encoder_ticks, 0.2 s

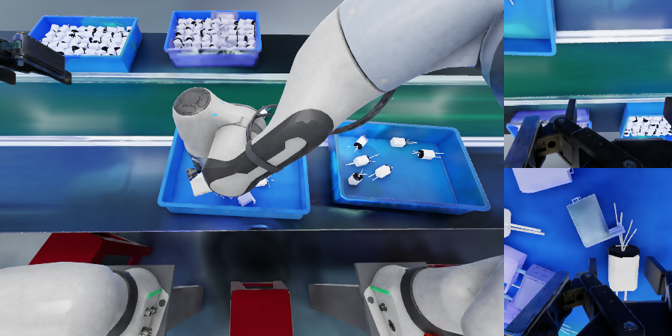R joints 25 35 31 -118 -31 145 58, 320 150 22, 0 0 -100, -35 94 0, 53. L joints 5 -62 6 -160 2 125 8, 344 399 387, 44 2 -90, -1 100 2, 88. Camera 35 52 655, 46 -2 -89, -1 -100 2
2333,2445,2401,711,1690,3696,2704,53,2107,1343,2112,225,2075,3470,2136,88

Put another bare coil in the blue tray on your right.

2336,2453,2399,718,1689,3695,2705,52,2107,1343,2112,225,2075,3470,2136,88
